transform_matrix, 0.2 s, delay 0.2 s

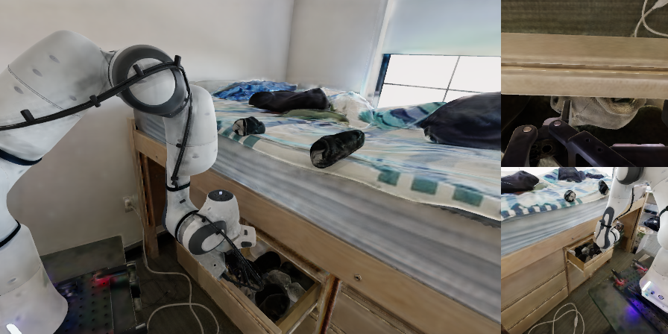R 497 8 -496, 14 2 -99, -24 97 -1, 88. Camera 201 -520 176, 50 77 -40, 85 -52 6
matrix: -0.961 -0.240 0.138 0.497 -0.240 0.971 0.020 0.008 -0.139 -0.014 -0.990 -0.496; gripper: 0.088

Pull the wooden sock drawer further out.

matrix: -0.974 -0.216 0.066 0.448 -0.216 0.976 0.001 -0.007 -0.065 -0.013 -0.998 -0.499
